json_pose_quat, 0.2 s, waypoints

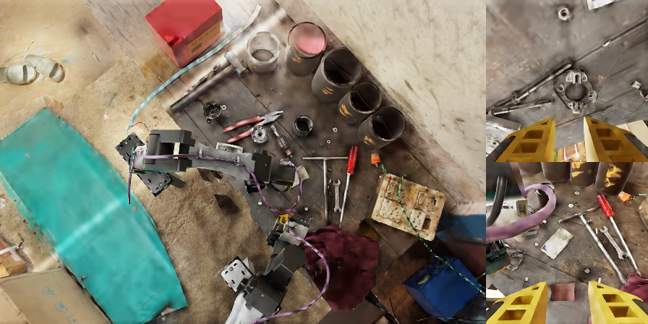R 228 -173 163, 73 36 -58, 44 -90 -1, 31. L 236 -3 37, -2 3 -100, -51 -86 -1, 21. Camera 133 -74 1301, 8 10 -99, 76 -65 0
{"right": {"position": [0.228, -0.173, 0.163], "rotation": [0.106, -0.867, -0.201, -0.444], "gripper": 0.031}, "left": {"position": [0.236, -0.003, 0.037], "rotation": [0.011, -0.965, 0.262, 0.014], "gripper": 0.021}}

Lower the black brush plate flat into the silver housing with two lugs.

{"right": {"rotation": [0.106, -0.867, -0.202, -0.444], "gripper": 0.030}, "left": {"position": [0.238, -0.010, 0.030], "rotation": [0.004, -0.966, 0.259, 0.001], "gripper": 0.020}}
